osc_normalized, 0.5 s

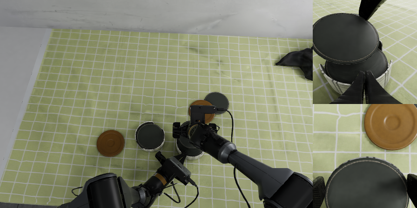R 325 -80 79, 43 0 -90, 2 -100 1, 96. L 233 -54 45, 71 -62 -34, -65 -76 1, 0. Camera 17 44 931, 43 1 -90, 5 -100 1

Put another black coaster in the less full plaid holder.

[-0.068, -0.013, -0.065, 0.000, 0.000, 0.000, -0.82, 0.000, 0.000, 0.000, 0.000, 0.000, 0.000, 1.00]
